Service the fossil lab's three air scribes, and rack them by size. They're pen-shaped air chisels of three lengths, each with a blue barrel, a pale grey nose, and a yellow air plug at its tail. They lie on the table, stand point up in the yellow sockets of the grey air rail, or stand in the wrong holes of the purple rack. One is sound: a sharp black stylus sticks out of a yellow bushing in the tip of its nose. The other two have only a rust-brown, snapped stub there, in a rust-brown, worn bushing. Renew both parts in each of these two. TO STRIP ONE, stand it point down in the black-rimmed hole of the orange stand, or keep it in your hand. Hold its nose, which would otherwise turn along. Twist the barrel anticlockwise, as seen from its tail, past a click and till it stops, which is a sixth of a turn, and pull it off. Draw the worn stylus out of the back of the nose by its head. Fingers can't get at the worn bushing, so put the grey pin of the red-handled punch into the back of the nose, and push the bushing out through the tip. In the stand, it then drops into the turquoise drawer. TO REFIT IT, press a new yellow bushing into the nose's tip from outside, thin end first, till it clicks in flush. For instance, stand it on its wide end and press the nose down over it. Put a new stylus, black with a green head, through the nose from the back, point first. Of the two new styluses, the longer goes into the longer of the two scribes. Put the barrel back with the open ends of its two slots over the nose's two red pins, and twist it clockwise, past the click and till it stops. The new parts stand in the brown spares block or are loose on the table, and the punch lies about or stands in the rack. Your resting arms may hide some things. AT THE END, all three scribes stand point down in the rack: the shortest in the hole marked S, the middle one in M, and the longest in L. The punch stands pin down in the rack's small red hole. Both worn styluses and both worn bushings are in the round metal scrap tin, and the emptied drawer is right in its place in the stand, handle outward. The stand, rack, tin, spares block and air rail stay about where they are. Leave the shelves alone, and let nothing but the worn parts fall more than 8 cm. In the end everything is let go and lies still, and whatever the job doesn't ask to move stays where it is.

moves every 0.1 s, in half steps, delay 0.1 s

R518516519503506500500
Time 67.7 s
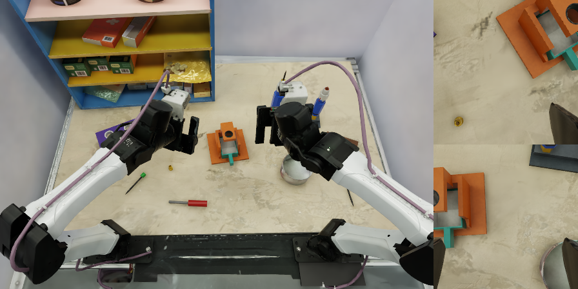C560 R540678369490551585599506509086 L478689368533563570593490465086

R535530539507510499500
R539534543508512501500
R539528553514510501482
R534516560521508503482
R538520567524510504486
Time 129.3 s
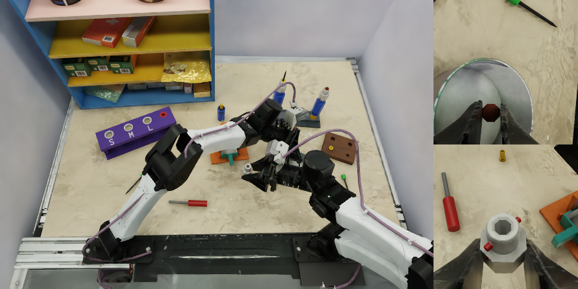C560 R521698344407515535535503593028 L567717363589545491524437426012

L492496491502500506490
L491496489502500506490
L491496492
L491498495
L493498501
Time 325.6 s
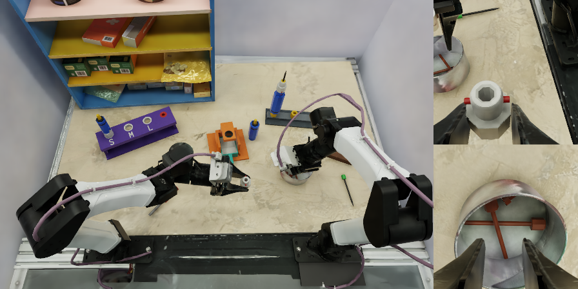C560 R562717357453589500472486595027 L520693329599512496495510401028

R504488502 L494504471
R507478502 L488506442
R507474502 L484508438500498500490
R507464505 L480512420498496501490
R506452510 L477518423497492503490
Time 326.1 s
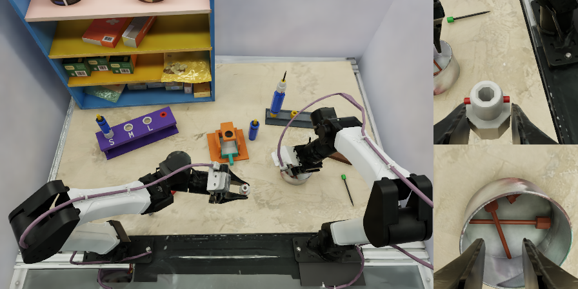C560 R562717356454589498473488596027 L519692323599510495493512401028

R507442515507498502500 L473530418494490505490
R504446515506504501500 L469534416492488506490
R501454510503510500500 L469538422491486508490
R497462505499516498500 L470542426491484511490
R491466505495528497500 L477542457489484512490
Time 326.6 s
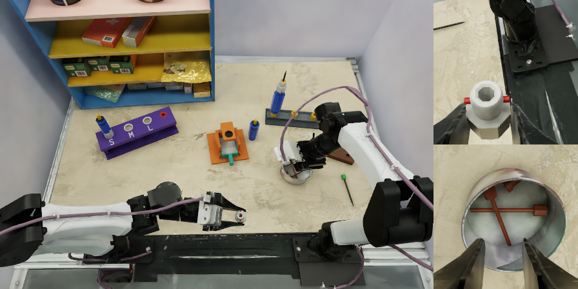C560 R564712357454589499477489597027 L516691304600507494493515401028

R484468508493538495500 L484538490492484512490
R472470507493546495500 L489538515492484512490
R464472507492552494500 L490538516493488514490
R456474513493556495500 L491534508493492511490
R449474517496558495500 L491534505493496511490
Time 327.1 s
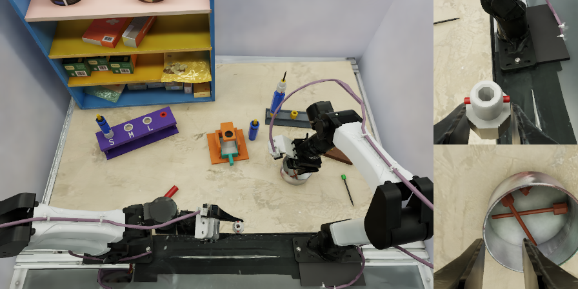C560 R561712354458591499498500600027 L515692300600508499498513401028

R441476520496560495500 L491528502495496509490
R434476521496560495500 L494520499497498505490
R427480522495560497500 L497508500
R421484521495562497500
R416488521493562498505 L502496499
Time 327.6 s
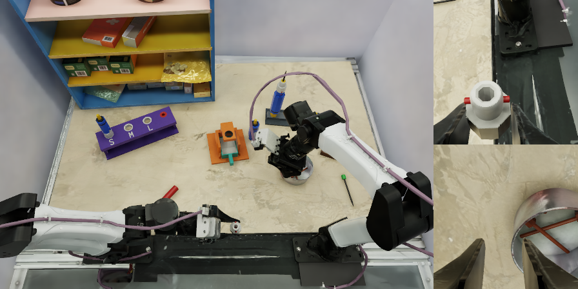C560 R551711351465594502528508596027 L513697300599513501500510401028

R410488520495562497505 L502494499
R404488520496562498505 L502494499
R399490519496562498500 L502494499
R395490517496564498500 L502494499
R392490517496564501500 L502494499
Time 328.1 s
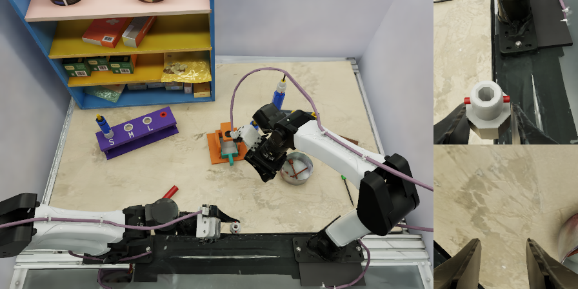C560 R536713349473596503557514581032 L513697300599513501500510401028

R388492515496564501500 L501494502
R387492514496562501500 L502494499
R412490516500546503500 L502494499
R413490515500546503500 L502494499
R412490511498548501500 L501496502
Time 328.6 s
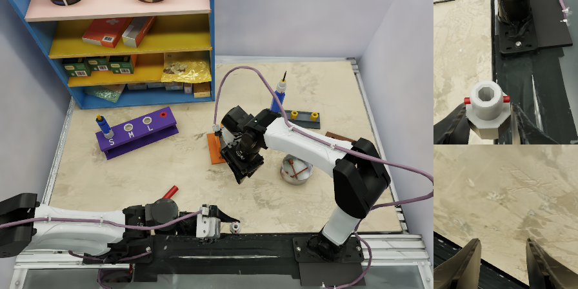C560 R520715347479598503580516558032 L513697300599512501500510401028

R422488513500538503500
R414492506497540500500
R415496501494544499500
R399494504493550498505
R392498499490554498505
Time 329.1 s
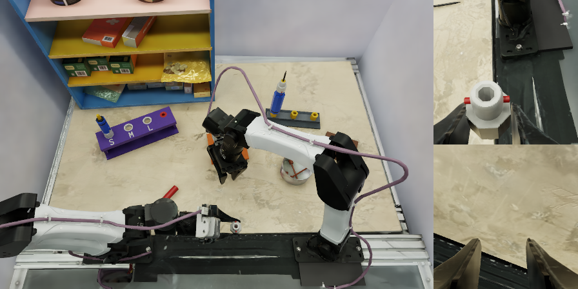C560 R506716346482598504592516537033 L513696300599511501500510401028

R398500494489556496500
R406500493489558496500
R411498493488558495500
R411498493488558495500
R415498492488558495500
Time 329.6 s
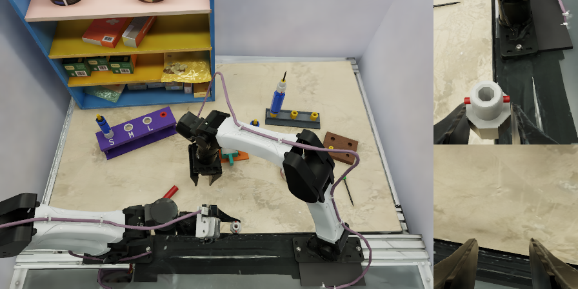C560 R488719344486599500599514506037 L513696300599511501500510401028

R421500490488556495500
R430500488485556494500
R436498489486552496500
R453496490489542496500
R460496489489538496500
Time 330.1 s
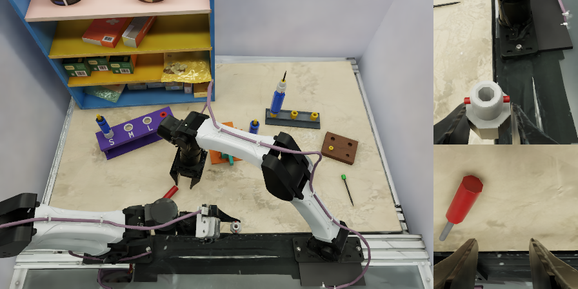C560 R475721344489599497596509473037 L513696300599511501500510401028

R463494490490534498500
R461492491490532498500
R470494492492524499500
R473494489492524499500
R475494489492526499500
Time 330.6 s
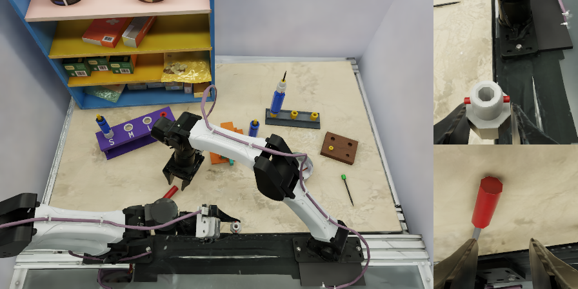C560 R470722343491599493589505455037 L513696300599511501500510401028

R471494490492530499500
R472494492493524501500
R475496492490530501500
R479496494489538499500
R481496495490530498500
